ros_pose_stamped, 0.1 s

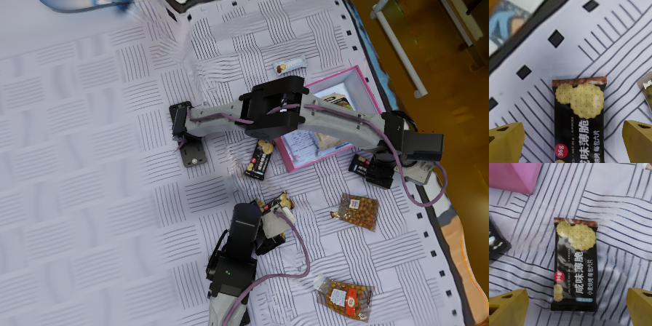R 157 -72 81, 54 22 -81, 33 -94 -4, 70. L 510 -37 65, 37 -31 -88, -67 -74 -2, 68. Camera 105 -24 804, 4 15 -99, 96 -28 0
right_pose: {position: {x: 0.1572, y: -0.0719, z: 0.0809}, orientation: {x: -0.938, y: -0.156, z: -0.302, w: 0.069}}
right_gripper: {position: 0.0699}
left_pose: {position: {x: 0.5097, y: -0.0370, z: 0.0649}, orientation: {x: 0.903, y: -0.352, z: 0.234, w: 0.078}}
left_gripper: {position: 0.0685}

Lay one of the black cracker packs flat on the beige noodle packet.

right_pose: {position: {x: 0.1572, y: -0.0719, z: 0.0810}, orientation: {x: -0.938, y: -0.157, z: -0.302, w: 0.069}}
right_gripper: {position: 0.0692}
left_pose: {position: {x: 0.5086, y: -0.0422, z: 0.0260}, orientation: {x: 0.909, y: -0.356, z: 0.203, w: 0.078}}
left_gripper: {position: 0.0694}
